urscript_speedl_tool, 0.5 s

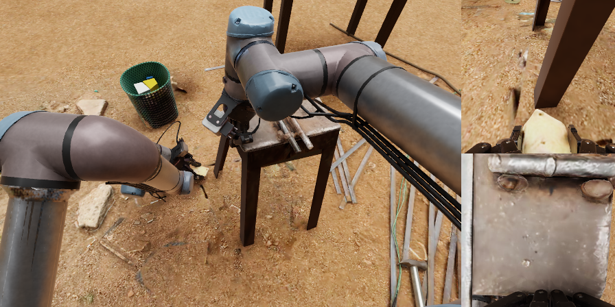R 10 543 424, -8 100 -3, 33 0 -94, 1. L -124 926 577, 63 76 15, 24 0 -97, 56. Camera 961, 0 81 58, 100 0 0

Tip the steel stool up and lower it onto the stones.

speedl(in_tool([0.033, 0.000, -0.024, 0.00, -0.08, 0.00]), a=5) # right
rq_move(254) # right
speedl(in_tool([0.000, 0.000, 0.000, 0.00, 0.00, 0.00]), a=5) # left
rq_move(207) # left
